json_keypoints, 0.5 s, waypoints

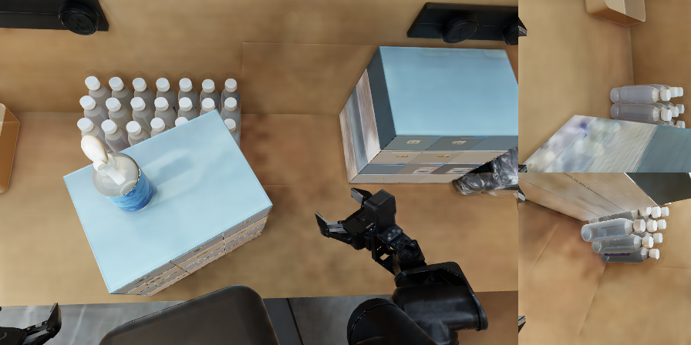R 266 -331 218, 81 23 -54, 28 -96 1, 98. L 262 322 209, 77 -29 -57, -36 -93 0, 107. Camera 136 -53 944, 32 -18 -93, -31 -95 7
{"right": {"points": [169.3, -357.6, 283.7, 250.0, -273.9, 217.8, 282.6, -387.1, 219.2]}, "left": {"points": [169.9, 356.8, 277.5, 239.7, 262.6, 209.2, 284.7, 380.9, 209.3]}}

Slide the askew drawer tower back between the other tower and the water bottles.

{"right": {"points": [188.9, -343.0, 239.0, 267.9, -272.2, 176.6, 292.7, -320.9, 176.7]}, "left": {"points": [224.1, 357.6, 230.8, 252.1, 240.6, 167.9, 341.0, 330.8, 167.4]}}
